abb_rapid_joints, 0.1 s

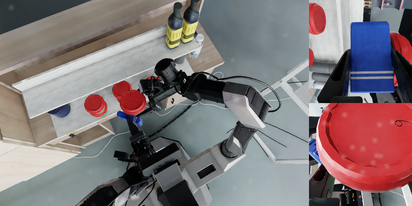R joints 32 100 -76 8 44 -22, 310 -23 405, 9 92 -39, 97 -17 -16, 75. L joints -76 110 -45 -75 76 -84, 266 23 399, 100 1 -9, 9 7 99, 49. Camera 99 14 1117, 25 -14 -96, -48 -88 0
T_ROB_R: MoveAbsJ [32.1,99.5,-75.8,7.6,43.9,-21.5], vmax, fine, tool0;
T_ROB_R: g_MoveTo 74.6;
T_ROB_L: MoveAbsJ [-76.1,110.1,-45.2,-74.9,76.3,-84.5], vmax, fine, tool0;
T_ROB_L: g_MoveTo 49.4;

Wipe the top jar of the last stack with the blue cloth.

T_ROB_R: MoveAbsJ [32.0,99.6,-76.4,8.5,44.7,-22.2], vmax, fine, tool0;
T_ROB_R: g_MoveTo 57.7;
T_ROB_L: MoveAbsJ [-77.2,108.7,-41.9,-77.5,76.7,-83.3], vmax, fine, tool0;
T_ROB_L: g_MoveTo 32.2;
